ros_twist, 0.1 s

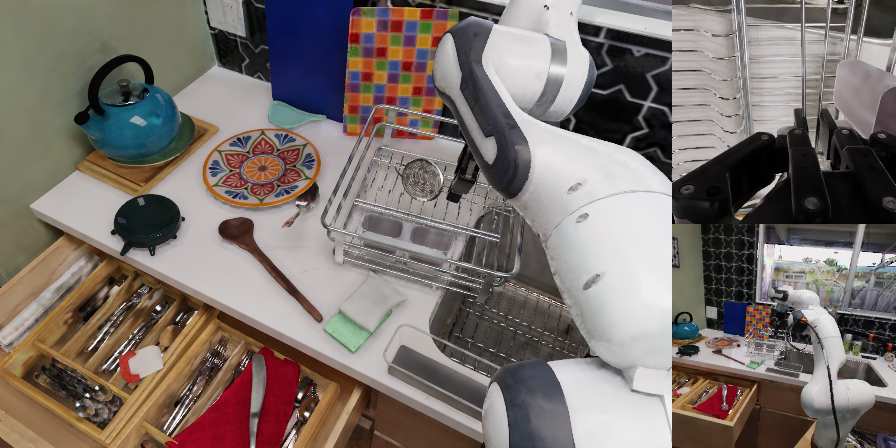R 619 -385 411, 7 16 -98, -62 78 8, 15. Camera 226 111 1002, 56 -36 -74, -55 -84 -1

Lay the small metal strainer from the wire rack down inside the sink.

twist: {linear: {x: -0.001, y: 0.000, z: -0.005}, angular: {x: 0.00, y: 0.00, z: 0.00}}
gripper: {position: 0.000}
